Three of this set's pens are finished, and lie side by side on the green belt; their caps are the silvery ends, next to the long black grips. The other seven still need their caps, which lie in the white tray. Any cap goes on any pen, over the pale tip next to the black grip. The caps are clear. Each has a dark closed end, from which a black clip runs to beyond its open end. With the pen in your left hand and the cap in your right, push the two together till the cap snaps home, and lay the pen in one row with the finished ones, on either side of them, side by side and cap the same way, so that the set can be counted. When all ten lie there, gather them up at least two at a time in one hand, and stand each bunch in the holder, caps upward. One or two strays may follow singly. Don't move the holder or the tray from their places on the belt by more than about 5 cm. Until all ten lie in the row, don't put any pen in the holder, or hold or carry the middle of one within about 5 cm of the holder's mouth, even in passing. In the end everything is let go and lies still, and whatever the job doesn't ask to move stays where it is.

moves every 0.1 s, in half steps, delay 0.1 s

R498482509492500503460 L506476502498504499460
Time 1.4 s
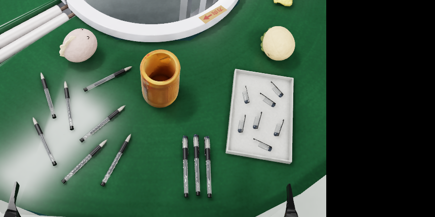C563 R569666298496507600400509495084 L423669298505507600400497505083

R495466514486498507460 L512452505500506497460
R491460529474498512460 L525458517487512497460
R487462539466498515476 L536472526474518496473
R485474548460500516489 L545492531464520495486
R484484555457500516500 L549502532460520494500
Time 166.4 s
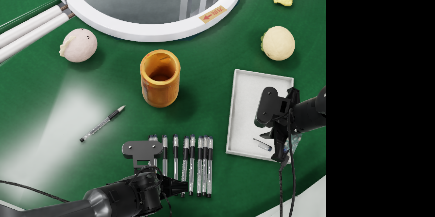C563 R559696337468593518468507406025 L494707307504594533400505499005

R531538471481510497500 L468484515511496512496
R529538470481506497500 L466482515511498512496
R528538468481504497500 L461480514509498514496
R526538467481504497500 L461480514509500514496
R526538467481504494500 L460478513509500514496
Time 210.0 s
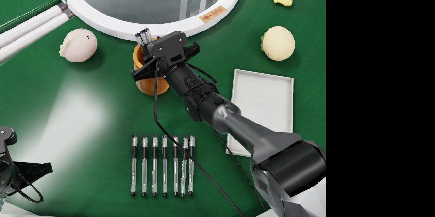C563 R494678385453529583413500451042 L424698306488597523405495471009

R530444447
R533458441
R537484436491500495515
R538500435485500490515
R534518440474502488508
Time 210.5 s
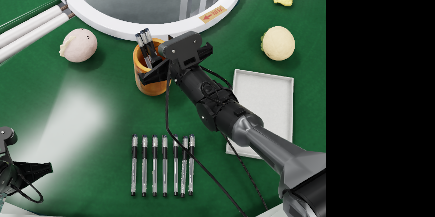C563 R499666374452528583413499451053 L424698306488597523405495471009

R530532444468502485500
R525542450464502487500
R521548452461504487500
R518548452458506490500
R516548451458506490500
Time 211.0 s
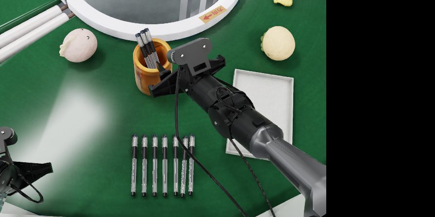C563 R505668364457547577412496453056 L424698306488597523405495471009

R515546449458506490500
R515544449458508490500
R513546448456510493500
R513550445451512495500
R512556444450514496500
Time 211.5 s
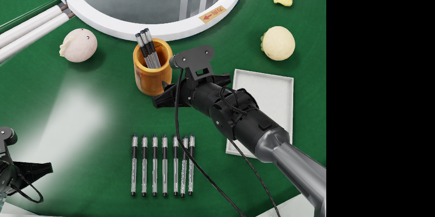C563 R508673355463567564409489460056 L424698306488597523405495471009

R509558441447516497500
R507562440447518497500
R507564437447518494500
R505572436446518492500
R507580434443518490500
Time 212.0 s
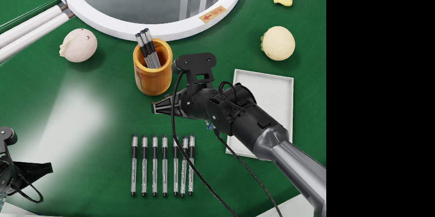C563 R509678345469582548405479475056 L424698306488597523405495471009

R508584433442518487500
R511586433442518484500
R514586432442516479500
R517586432442514476500
R519588432441512473500
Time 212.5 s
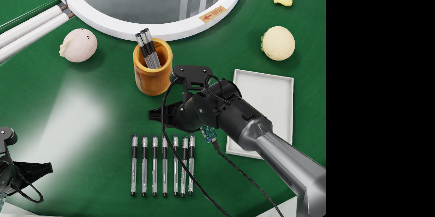C563 R510688336478594526402479494056 L424698306488597523405495471009

R522586435443510471500
R521570442453506475500
R523562446459502477500
R523558449465500480500
R523556449465500480500
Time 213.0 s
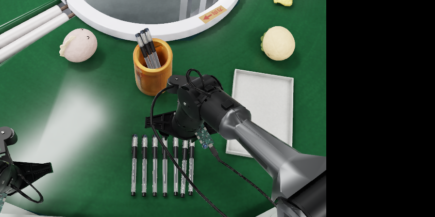C563 R510697332489599507401489503056 L424698306488597523405495471009

R525552447466500481500
R525542450469500484500
R524540452472500484500
R522540453473500485500
R524542452473500485500
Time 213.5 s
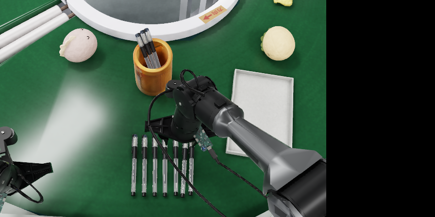C563 R511701331492600502400492504056 L424698306488597523405495471009

R525544453475498486500
R525540453475498486500
R526538451475498486500
R525536450475498486500
R524534452475498486500
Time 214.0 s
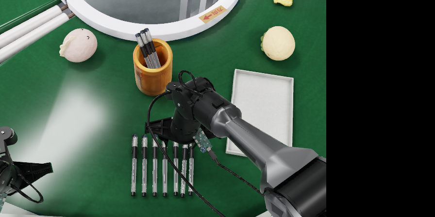C563 R511703330493600501400493504056 L424698306488597523405495471009

R524534452475498486500
R525534453475500486500
R523526459478500489500
R518514468484500491500
R510506479491498495500
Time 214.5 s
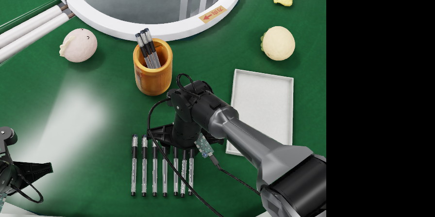C563 R513706327497600494400497505056 L424698306488597523405495471009

R505502488
R502500494
hold
hold
hold
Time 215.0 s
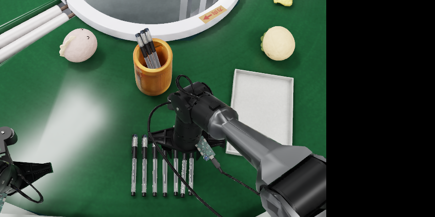C563 R514707325499600491400499504056 L424698306488597523405495471009

hold
R502510504
R502516507
R499518507
R498520509
R498520509
R498518509
R496518507
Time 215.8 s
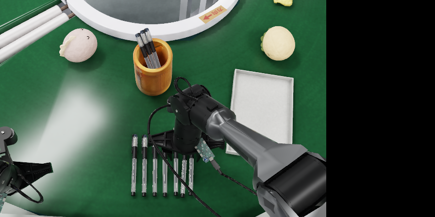C563 R514710325500599490400500503056 L424698306488597523405495471009

R496518507
R496514507
R498512506
R498508506
R496504507
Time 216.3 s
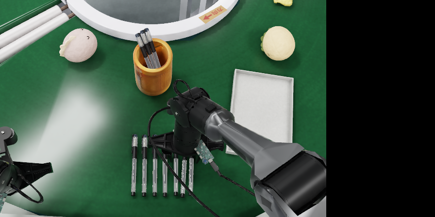C563 R514712325500599490400500504056 L424698306488597523405495471009

R496504507
R496502507
R498502506
R499500504
hold
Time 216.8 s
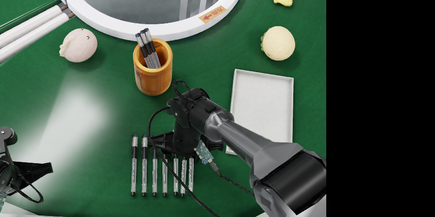C563 R514713325499600490400499504056 L424698306488597523405495471009

hold
R502500501500500500495
R502500501500500500495
R502500501500502500492
R502500501500502500492
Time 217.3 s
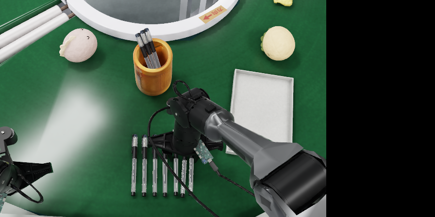C563 R514713325499600491400499504051 L424698306488597523405495471009

R502500501500502500492
R500500500500502500492
R502500501500502500492
R502500501500502500492
R500500500500500500492
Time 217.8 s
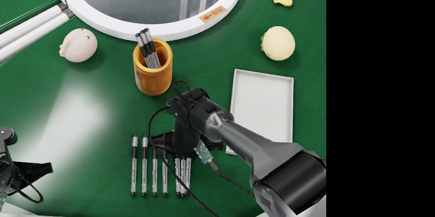C563 R514713325499600491400499504038 L424698306488597523405495471009

R502500501500500500492
R502500501500500500492
R502500501500500500492
R500500500500500500492
R500500500500500500492
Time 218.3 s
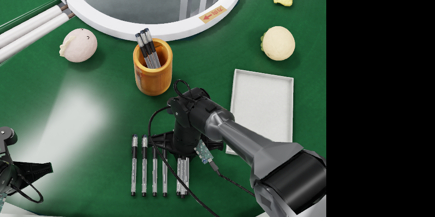C563 R514713325499600491400499504026 L424698306488597523405495471009

R500500500500500500495
R500500500500500500495
R500500500500500500506
hold
hold
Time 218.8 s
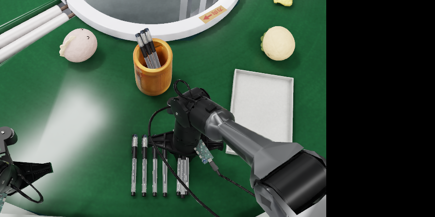C563 R514713325499600491400499504026 L424698306488597523405495471009

hold
R496478505505498504500
R494454510510496506500
R491432519518486513500
R492416525524478515500
R492416530527470515500
R492422533529468515500
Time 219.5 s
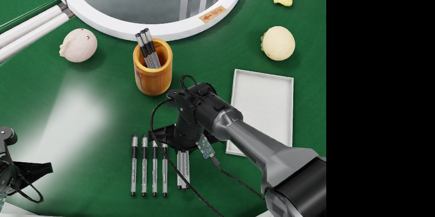C563 R513704328493600498400493497026 L424698306488597523405495471009

R493426536531468513500
R489424540535468515500
R485424545538472514500
R481424552542476516500
R481430550539484516500
